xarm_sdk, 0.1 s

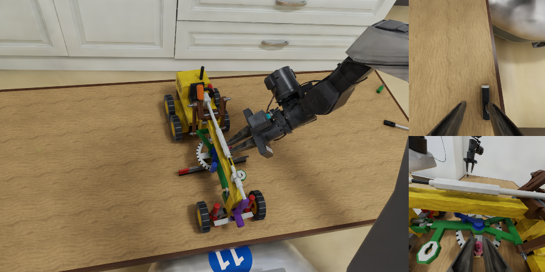R 337 -28 374, -2 78 -63, 98 13 12, 13. L 199 528 347, -6 -21 -98, -100 7 5, 34. Camera -39 181 992, 54 -20 -81, -19 -97 12
right.set_servo_cartesian([337.0, -27.9, 374.4, 168.9, -50.4, 106.0])
right.set_gripper_position(114)
left.set_servo_cartesian([199.0, 527.6, 347.3, 177.2, -12.5, -93.4])
left.set_gripper_position(311)

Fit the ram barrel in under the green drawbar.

right.set_servo_cartesian([337.1, -27.9, 374.3, 168.8, -50.3, 106.0])
right.set_gripper_position(0)
left.set_servo_cartesian([192.7, 530.9, 344.2, 179.1, -14.3, -93.8])
left.set_gripper_position(315)
